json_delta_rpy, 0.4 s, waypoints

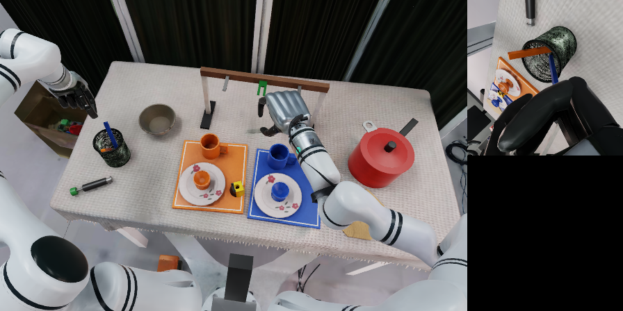R 432 -6 221, 3 68 -74, 90 30 31, 27, tips -22 100 115, -40 122 135, -37 79 86, -44 88 62, -63 86 55. L 431 453 155, -23 -54 -81, 71 47 -52, 30, tips 5 93 116, 25 119 141, 24 83 82, 40 84 70, 57 81 61. Camera 5 1 834, 47 7 -88, 15 -99 0

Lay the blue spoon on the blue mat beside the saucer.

{"right": {"position": {"x": 2.0, "y": -1.2, "z": 2.1}, "rotation": {"roll": 5.2, "pitch": 4.9, "yaw": -1.2}, "grip": 0.27}, "left": {"position": {"x": 1.7, "y": -0.6, "z": -28.9}, "rotation": {"roll": -2.8, "pitch": 2.4, "yaw": 3.5}, "middle": {"middle_x": 0.0, "middle_y": 0.0, "middle_z": -0.1}}}
